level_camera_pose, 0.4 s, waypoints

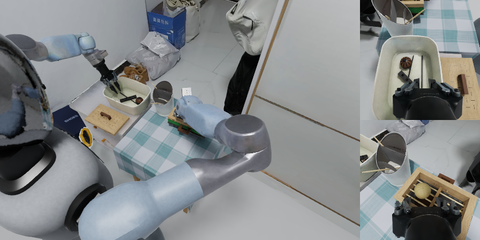R 20 872 737, -4 82 57, 100 0 8, 64. L -354 877 910, 39 90 -22, -49 0 -87, 24. Camera 1001, 0 78 62, 100 0 0
R505718434496582557600500508064 L411719478539590478451500413024

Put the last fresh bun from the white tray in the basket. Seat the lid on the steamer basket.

R505719404495581558600500509065 L394719455549582472451500413024
